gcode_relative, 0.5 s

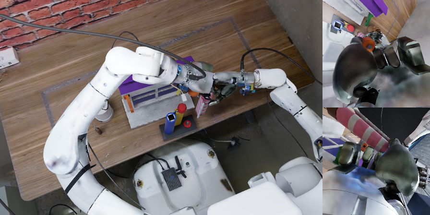R 363 -128 320, -46 87 18, -88 -48 7, 34, tips 42 -140 240, 41 -189 243, 32 -140 150, 53 -143 142, 67 -149 120. L 385 -74 440, 20 0 -98, -20 -98 -4, 39, tips -9 142 240, -8 193 238, 4 149 142, 22 153 132, 41 163 118. Camera 101 162 1357, 28 -12 -95, -39 -92 0

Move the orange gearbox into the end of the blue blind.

T1 G91 G1 X17.2 Y-29.6 Z24.4 A0.2 B-0.5 C-12.6 S0.0
T2 G91 G1 X0.3 Y46.2 Z-52.9 A2.3 B0.7 C3.7 S0.0
